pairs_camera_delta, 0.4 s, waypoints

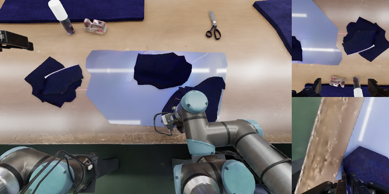R 151 131 727, -1 38 93, -29 -89 36, 9. L -378 -146 418, 1 -14 99, -100 3 1, 87. Camera 756, 0 -38 -93

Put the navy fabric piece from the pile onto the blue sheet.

R: position x=-13 y=+0 z=+3 rotation rx=+0.0 ry=+0.1 rz=+0.0 grip=-9 | L: grip=+1
